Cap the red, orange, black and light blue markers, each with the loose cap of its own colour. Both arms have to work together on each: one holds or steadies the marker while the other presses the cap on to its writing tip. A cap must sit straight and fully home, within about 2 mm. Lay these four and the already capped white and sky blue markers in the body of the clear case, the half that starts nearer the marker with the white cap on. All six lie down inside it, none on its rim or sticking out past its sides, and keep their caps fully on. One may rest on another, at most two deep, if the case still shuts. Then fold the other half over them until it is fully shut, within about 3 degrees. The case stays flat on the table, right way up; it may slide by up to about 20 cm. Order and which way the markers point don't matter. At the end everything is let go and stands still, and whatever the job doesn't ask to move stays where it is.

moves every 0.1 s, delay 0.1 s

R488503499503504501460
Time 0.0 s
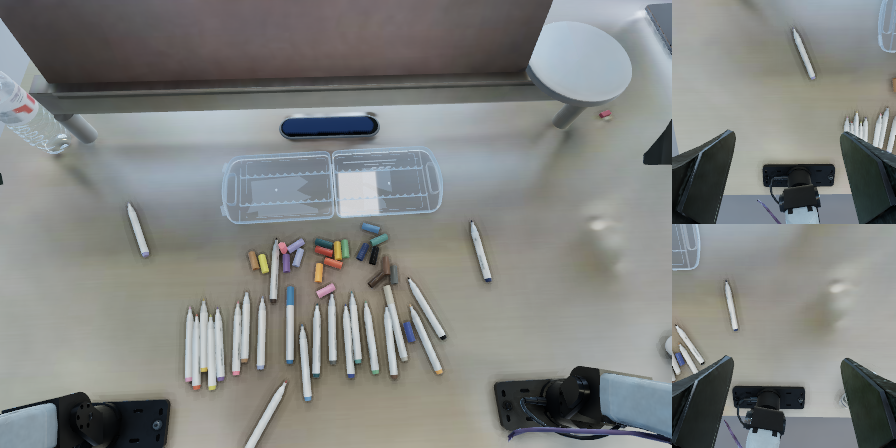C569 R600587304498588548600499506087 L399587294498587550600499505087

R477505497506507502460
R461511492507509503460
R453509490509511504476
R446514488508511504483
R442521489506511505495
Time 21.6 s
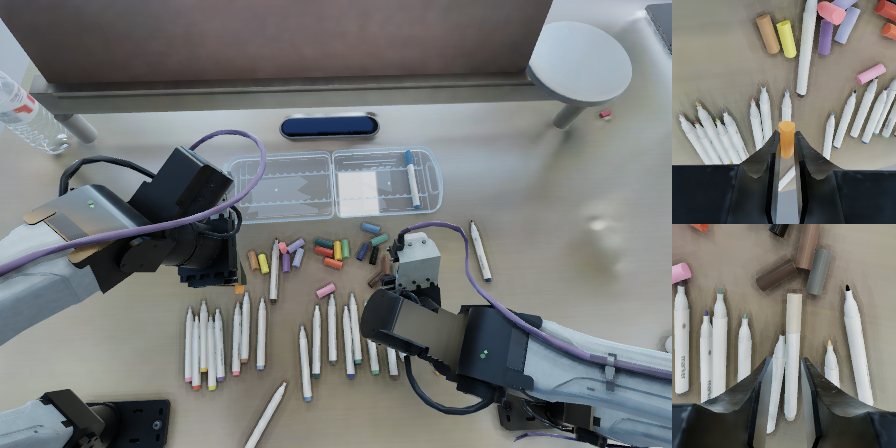C569 R526654268482584550597508522023 L464640279523596518597476505011

R500497501 L501499501
R499497500 L501498502
R499497500 L501499501
R499497500
R499497500
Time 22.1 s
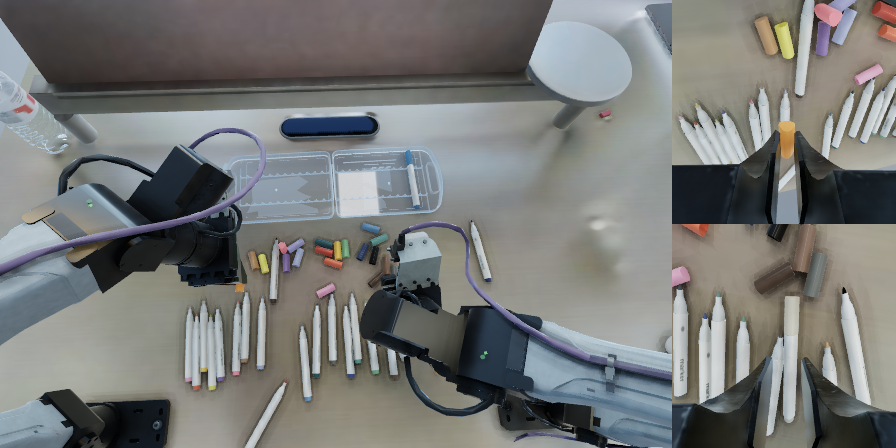C569 R526653269482584551597508521023 L465639279524595519597475505011

R499498500
hold
hold
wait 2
R502506498498501498494
R504512496497502497494
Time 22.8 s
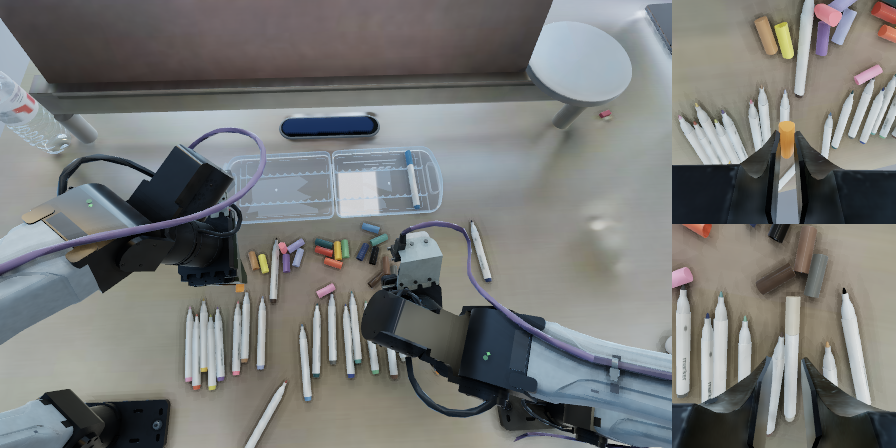C569 R526653269481584551597509521022 L465639279524595519597475505011

R504512496497502497500
R504511496498501497500
R504511497498501496500
R504511497498500496500
R504511497498501496500
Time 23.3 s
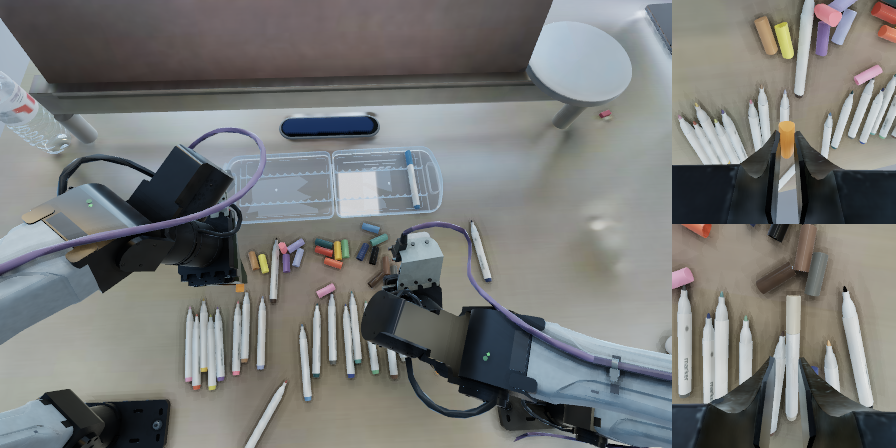C569 R526653268481584551598509520018 L465639279524595519597475505011

R504511497498500496500
R504510498498500497500
R503506498
R502503499
hold
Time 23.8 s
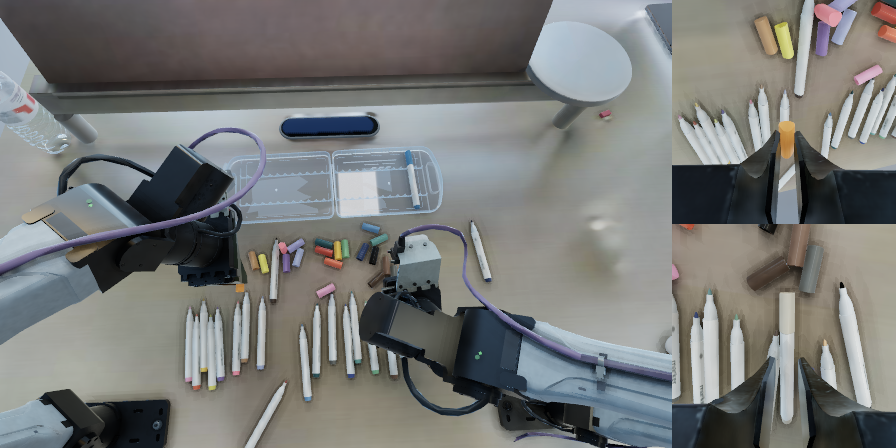C569 R527655268484585550598507520018 L465639279524595519597475505011

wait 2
R501504499499500499500
R502507499499500498500
R502509499498500497500
R502508499498500497500
R501506500499500497500
R500504501
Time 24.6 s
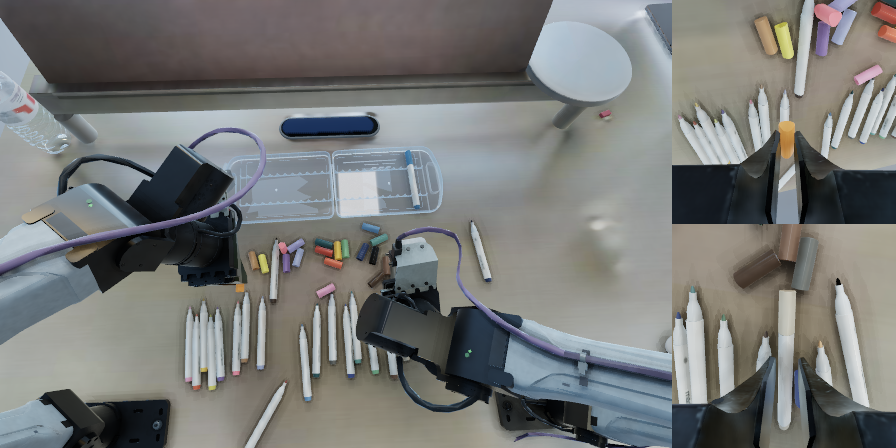C569 R528659267488586549598502520018 L465639279524595519597475505011

R499502501
R498500501
R498499501
R498499501
R498499501
R498499501
R498499501
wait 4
R499499501500500500482
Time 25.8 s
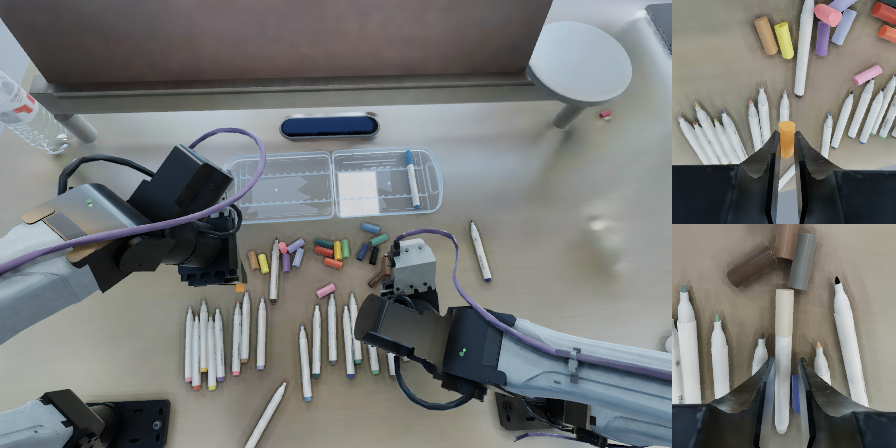C569 R529660267489587549598501520018 L465639279524595519597475505011

R499499501500500500482
R497485501502500506490
R494472502504499511490
R494459502506495517490
R495451502507491520490
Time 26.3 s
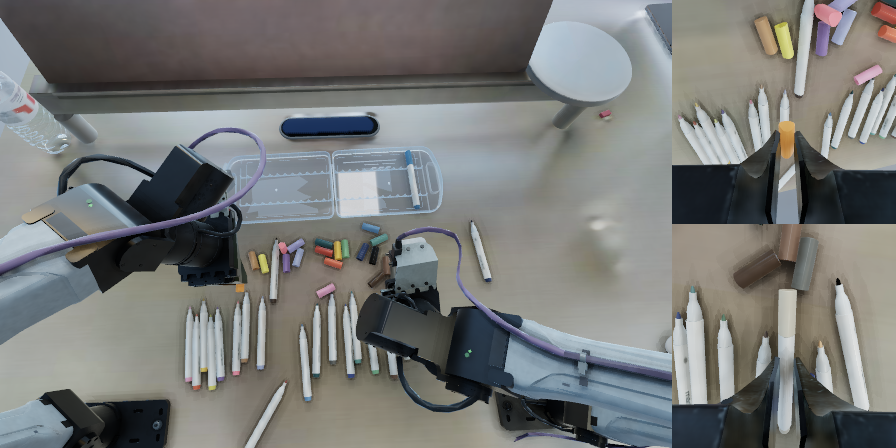C569 R527654268483585551598508520011 L465639279524595519597475505011

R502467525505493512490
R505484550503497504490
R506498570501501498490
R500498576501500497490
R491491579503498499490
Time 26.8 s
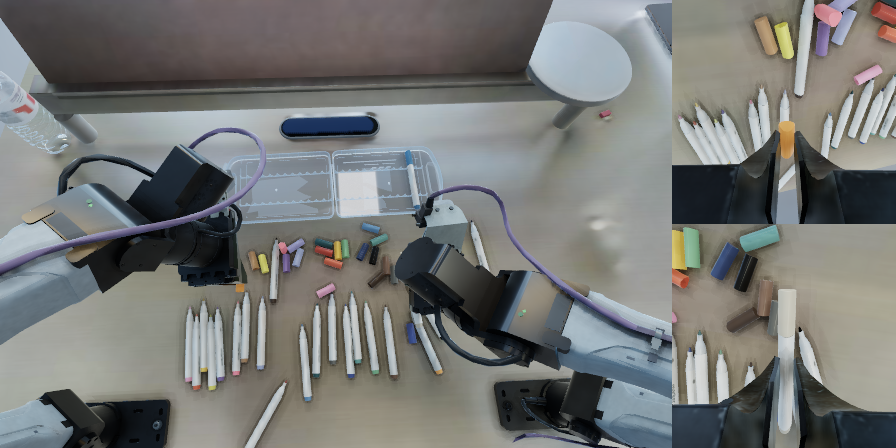C569 R534650286484584552598509516011 L465639279524595519597475505011

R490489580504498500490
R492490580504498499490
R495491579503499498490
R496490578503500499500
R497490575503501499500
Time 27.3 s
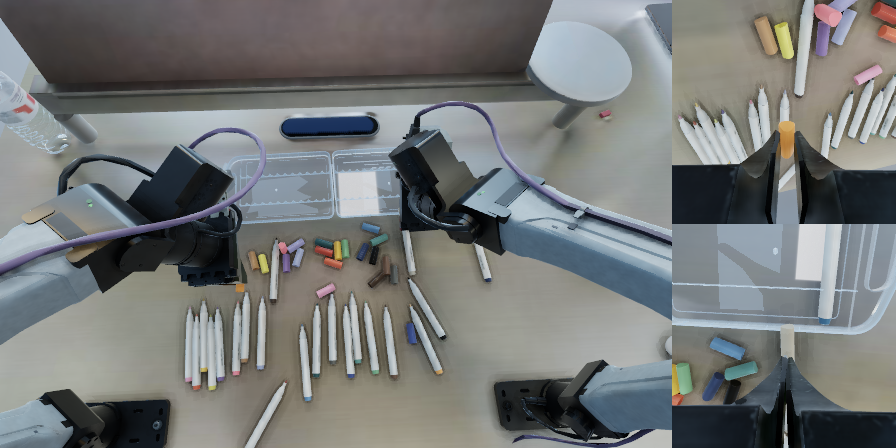C569 R533650318490584554599505510000 L465639279524595519597475505011

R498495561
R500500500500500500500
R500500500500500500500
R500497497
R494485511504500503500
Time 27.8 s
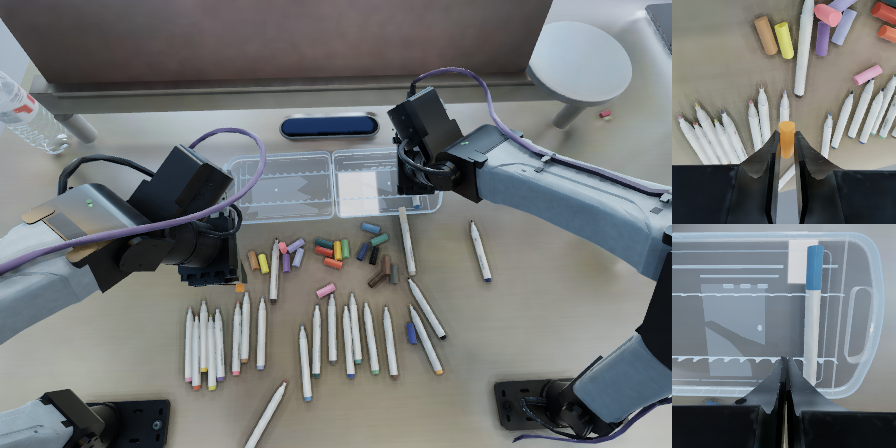C569 R534652328494585553600502508000 L465639279524595519597475505011

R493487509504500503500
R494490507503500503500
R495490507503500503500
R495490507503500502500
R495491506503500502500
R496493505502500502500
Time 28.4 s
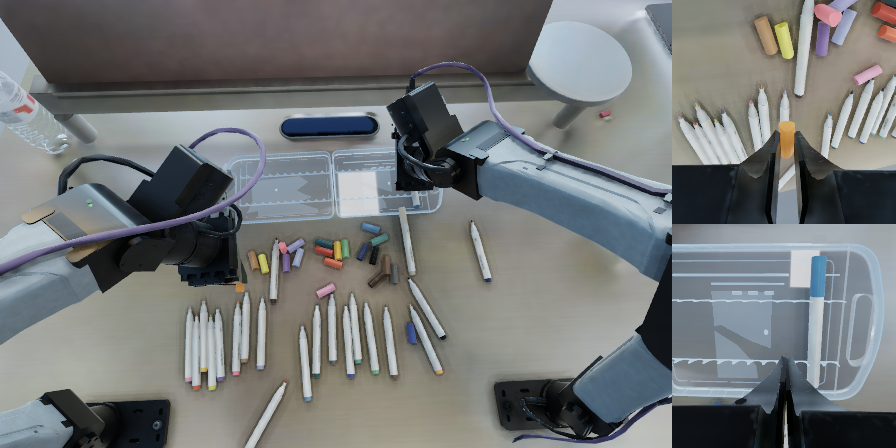C569 R533650329493584554600503508000 L465639279524595519597475505011

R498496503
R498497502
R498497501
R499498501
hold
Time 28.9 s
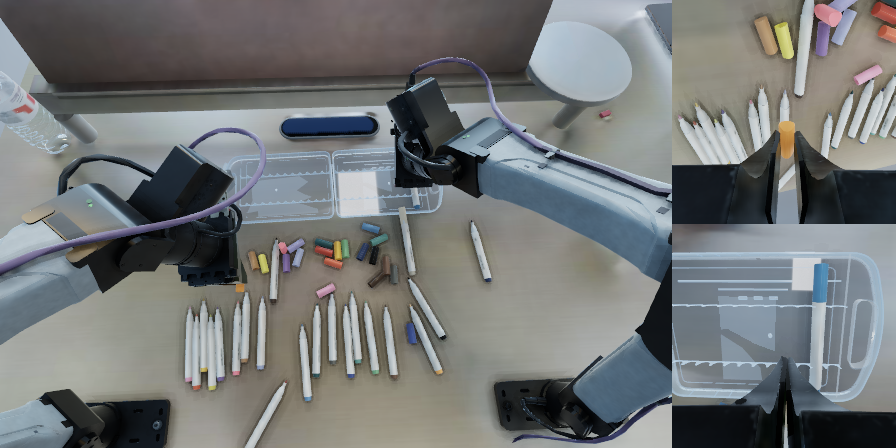C569 R532649330493583555600503508000 L465639279524595519597475505011

R497481501505501504524
R495464501510502508524
R496463479510501509518
R499468458509500509500
R500487438504498505500
R501504434500497501500
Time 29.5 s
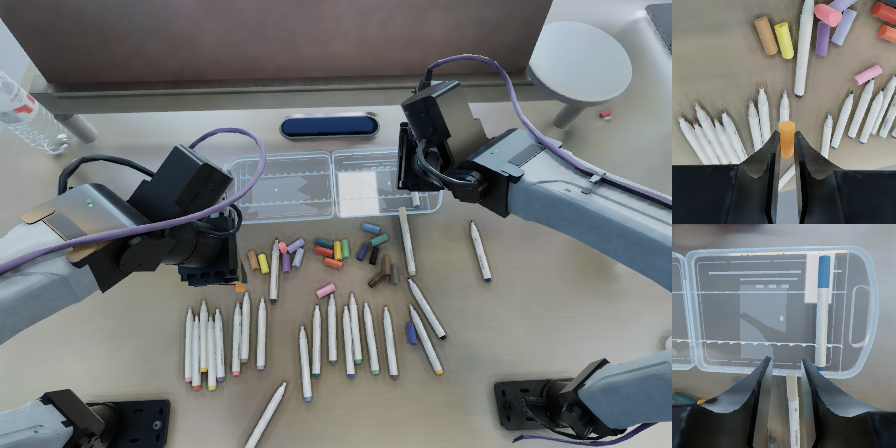C569 R531639320484578561599512510023 L465639279524595519597475505011

R504523447497497496500
R508535460494498492500
R509533478495500492500
R510527489496502493500
R510522495498502494500
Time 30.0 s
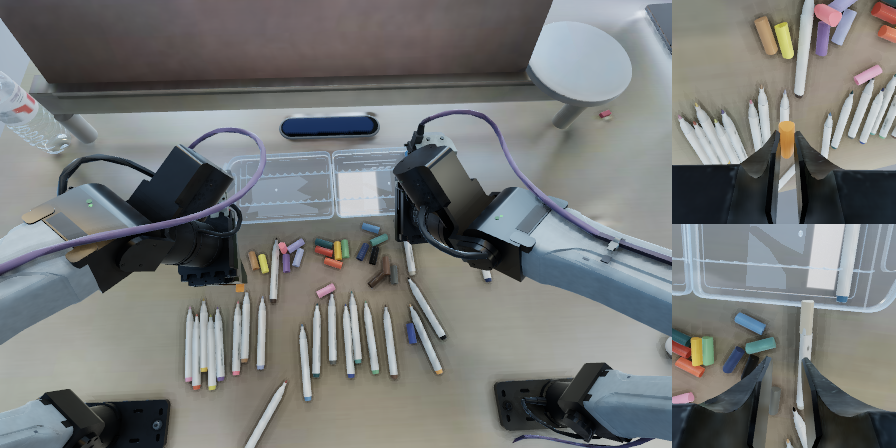C569 R530645305483581555598511515023 L465639279524595519597475505011

R510520495498502494500
R510516496499502494500
R509515496499502495500
R509515496499502495500
R509515496499502495500
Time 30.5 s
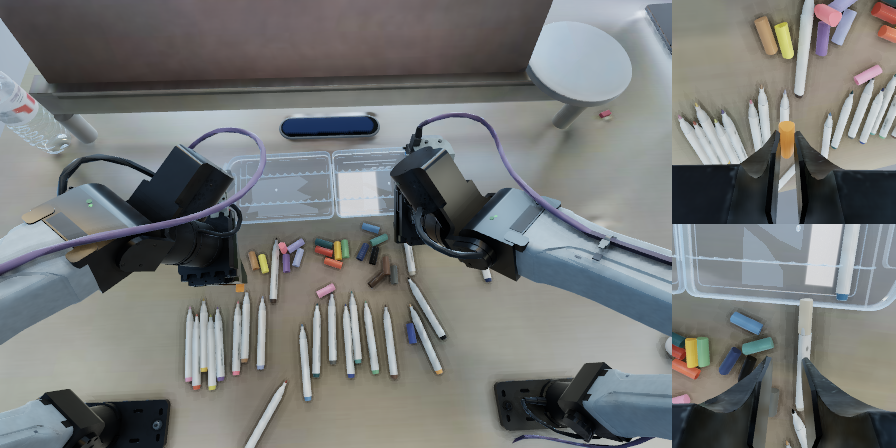C569 R531647305484582555599509514023 L465639279524595519597475505011

R508513496499501495500
R505508497500501497500
R502503499
hold
hold
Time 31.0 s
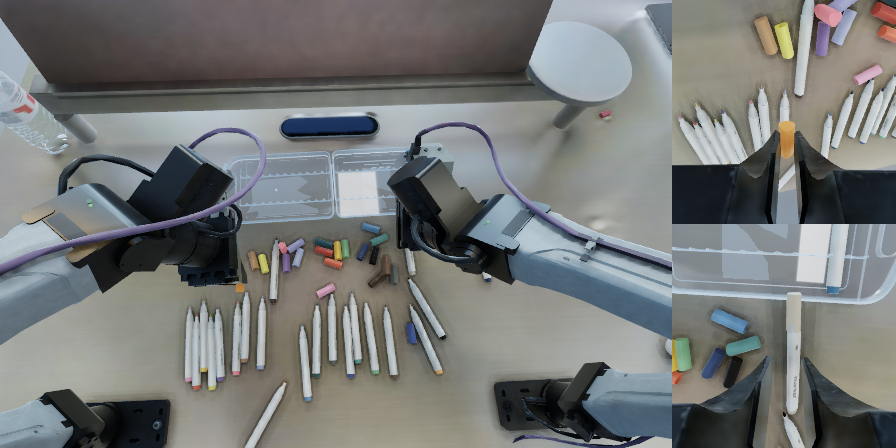C569 R533651304488583555599505513023 L465639279524595519597475505011

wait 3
R499491501501498501500
R498483503503497503500
R500484524502500502500
R501485544501503500500
R498483561501505501500
R500487566499505500500
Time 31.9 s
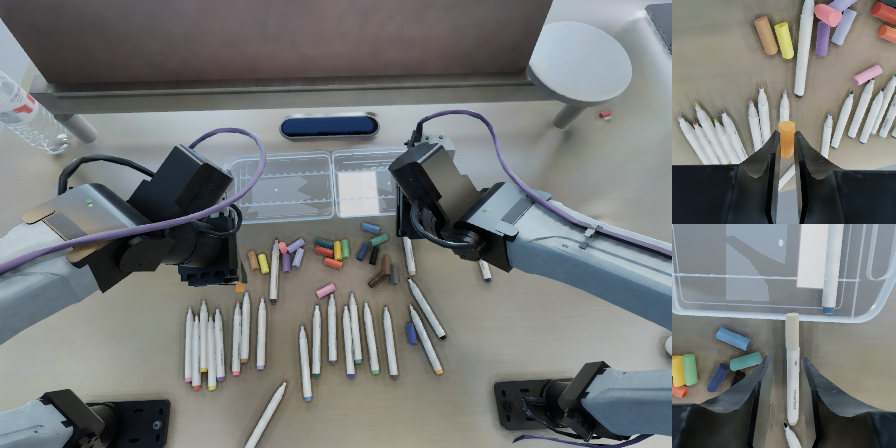C569 R532647315490581558599506508023 L465639279524595519597475505011

R501497549497503499500
R500503535496501499500
R500509516494499498500
R501512505493497498500
R502507500494497499500
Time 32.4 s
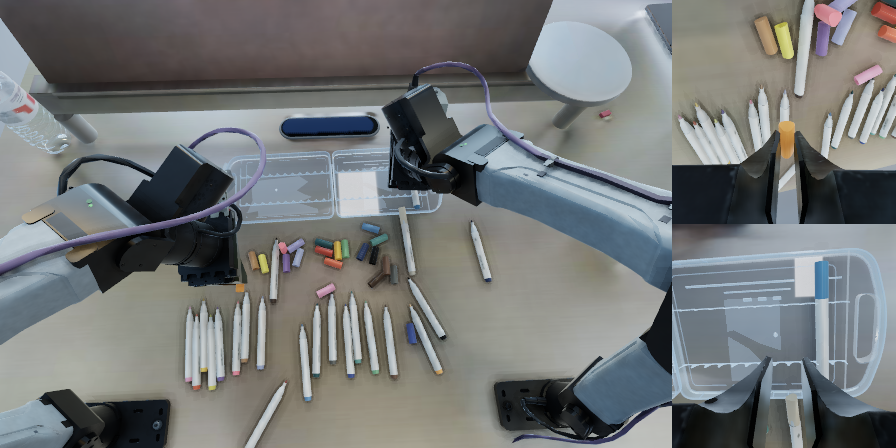C569 R531650329495582557600504502023 L465639279524595519597475505011

R502501501496497500500
R501498502497498500500
R501497502497498501500
R501497502497498501500
R501497502497498501500
R501498502498498500500
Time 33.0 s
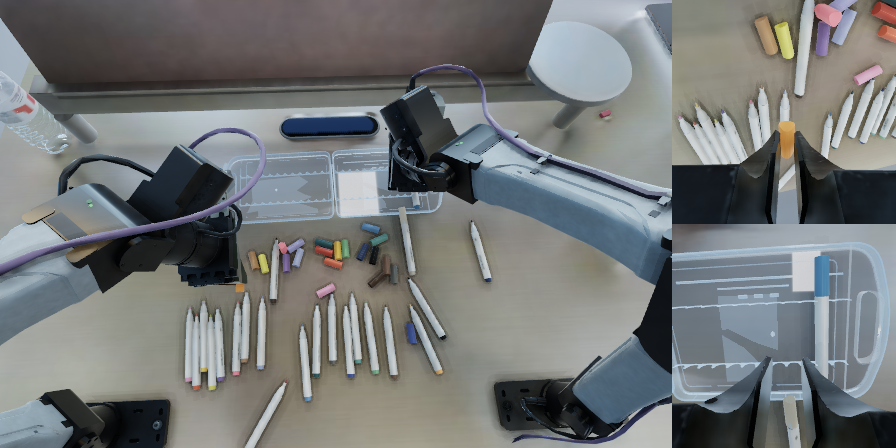C569 R532650329495583556600504503023 L465639279524595519597475505011

hold
hold
hold
hold
hold
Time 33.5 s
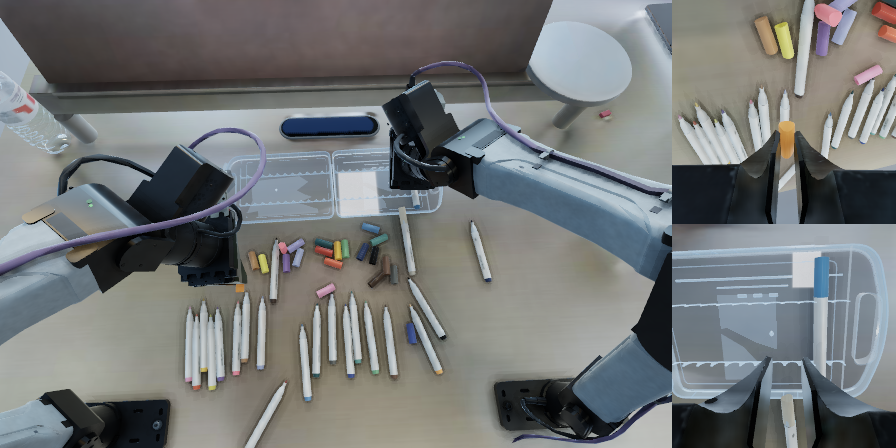C569 R532650329495584554600504504023 L465639279524595519597475505011

hold
R497480503505501504500
R494462504510501508500
R494460483511499509500
R495459462511497510500
R498472444508496508500
R494487436505494506500
R495510447501495501500
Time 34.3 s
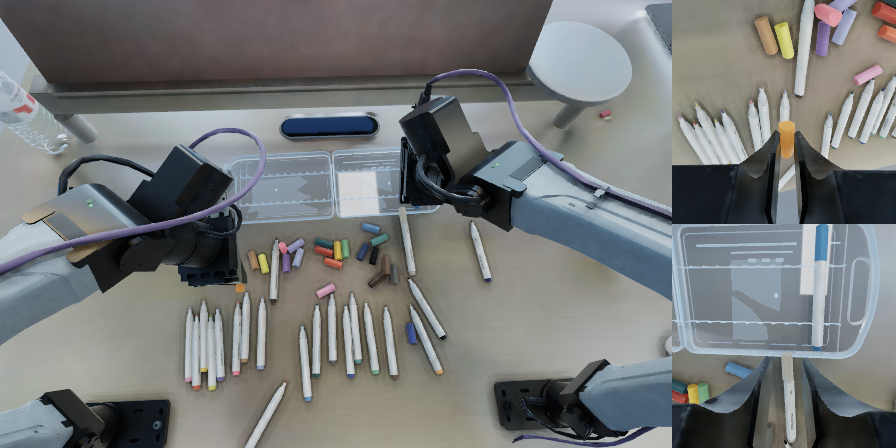C569 R532642314486580558599509511023 L465639279524595519597475505011

R499525459497497497500
R501524479498500497500
R502519491499502498500
R501513497501503499500
R501510498502503499500
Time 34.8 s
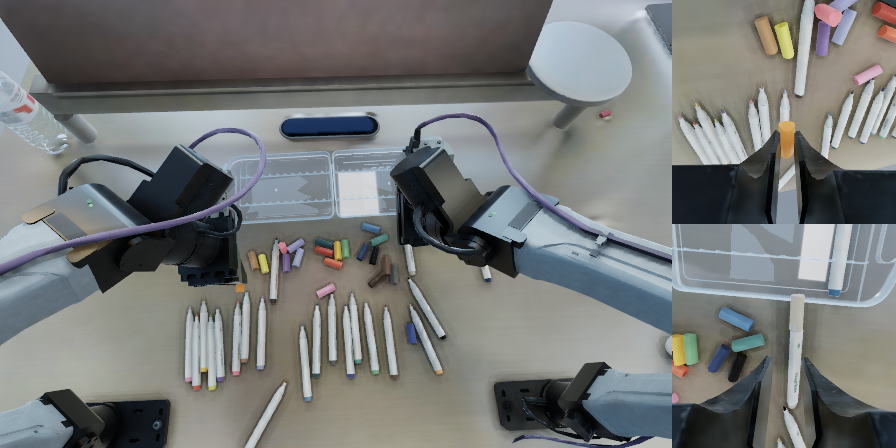C569 R532649304487584552599506515023 L465639279524595519597475505011

R501506498502502500500
R501505498502502500500
R501505498502502500500
R501505498502502500500
R501504498502502499500
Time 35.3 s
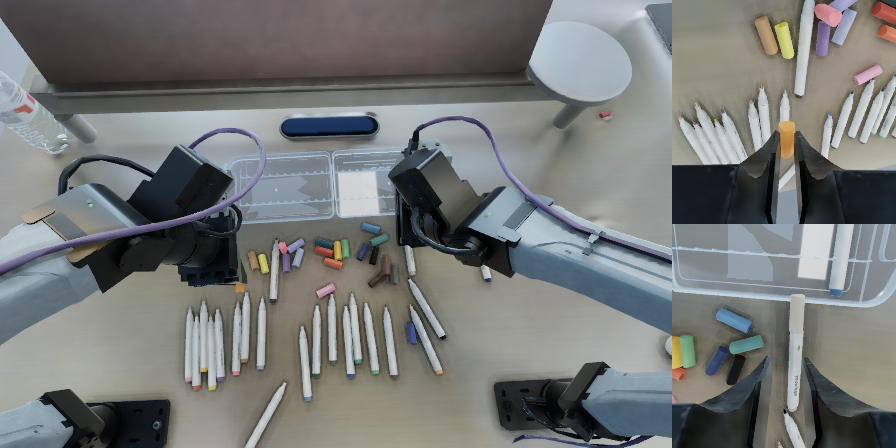C569 R532650304487584552599506515023 L465639279524595519597475505011

hold
hold
hold
hold
hold
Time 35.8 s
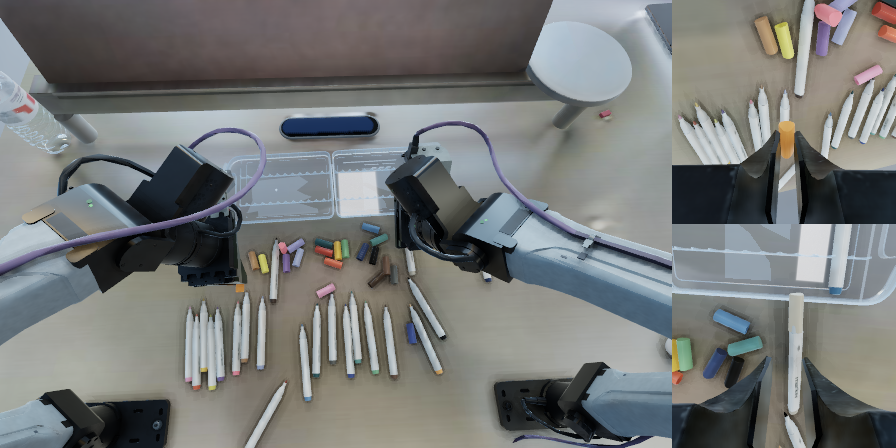C569 R532651304489583554599505513023 L465639279524595519597475505011

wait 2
R502509497498500498500
R504518496496500496500
R505521495495500495500
R504521496495500495500
R503513497497500497500
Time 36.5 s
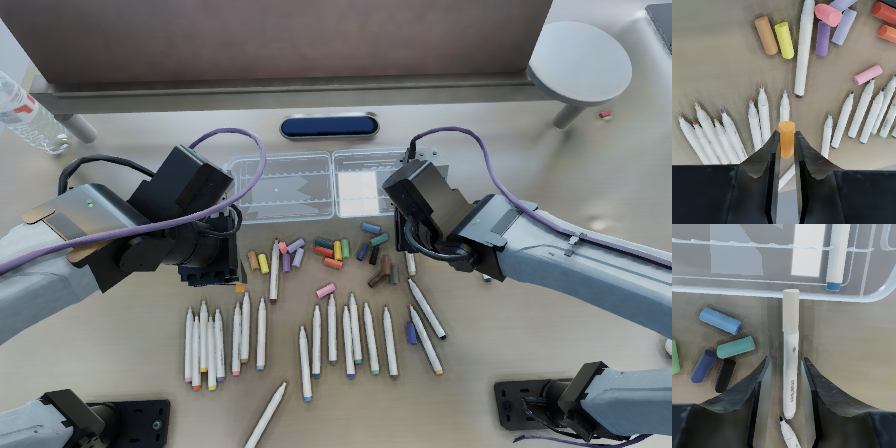C569 R534655303492586551599501513023 L465639279524595519597475505011

R501507499
R500503499
R500503500
R500503499
R501503499
R501502499
R501502500
hold
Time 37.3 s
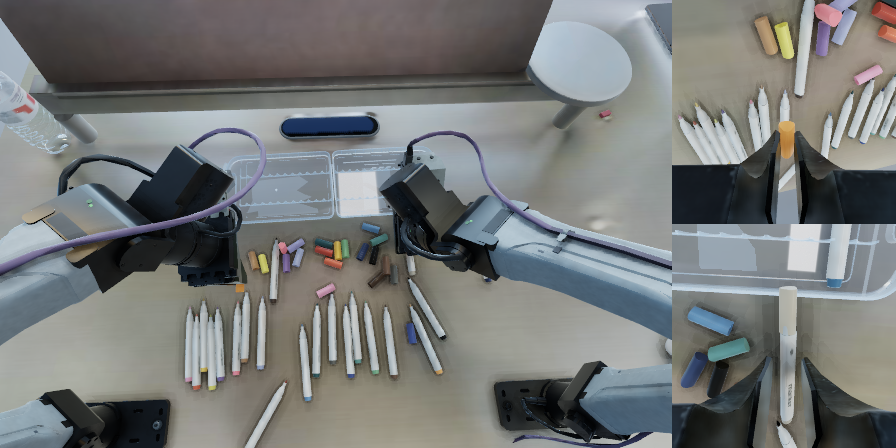C569 R534657303493586550599501513023 L465639279524595519597475505011

hold
hold
hold
hold
R500500500499500500477
R500500500499500500477
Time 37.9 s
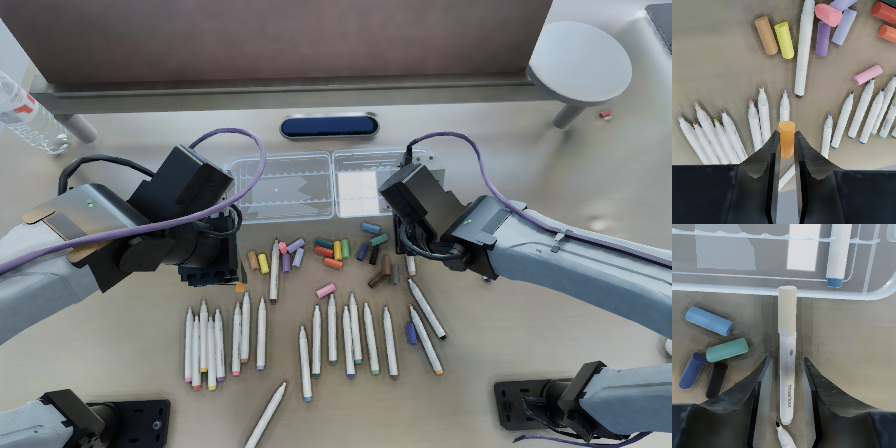C569 R534657303493586550599500513011 L465639279524595519597475505011

R499486501503500503490
R498471502506500507491
R500465500506497508491
R502460499506495508491
R503472520501497505491
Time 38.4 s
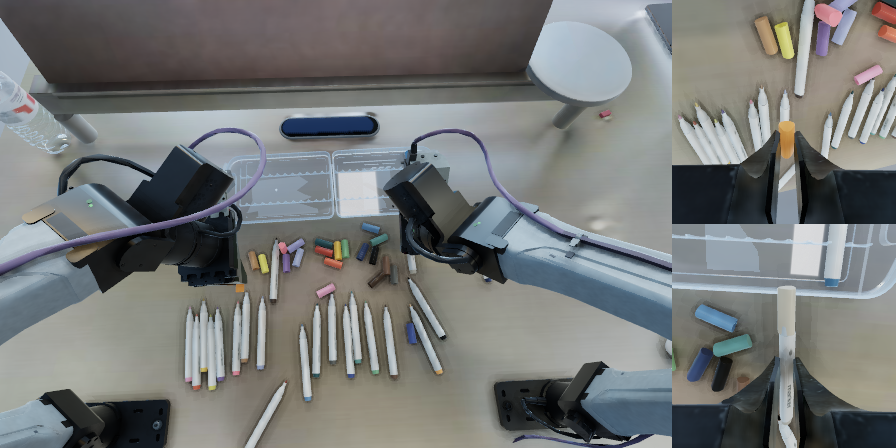C569 R533651303489583554599504514010 L465639279524595519597475505011

R504488538495498500491
R502495555491501498491
R496496560491500498491
R494495551492499499491
R495494544493498500491
